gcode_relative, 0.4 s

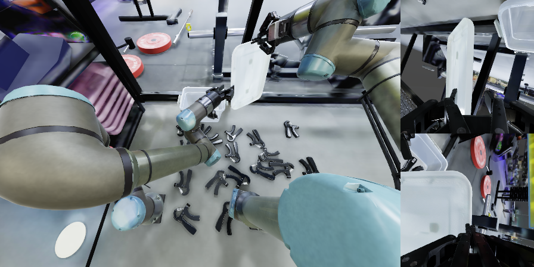R 674 -201 523, 73 43 -53, 46 26 85, 3. L 560 -99 370, 79 -60 -13, 54 78 -31, 53. Camera 78 5 763, 48 5 -88, 5 -100 -3

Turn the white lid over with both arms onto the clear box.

T1 G91 G1 X-0.1 Y0.0 Z0.4 A0.0 B0.0 C0.0 S0.0
T2 G91 G1 X26.5 Y-20.7 Z-4.5 A0.3 B-0.5 C0.0 S52.3
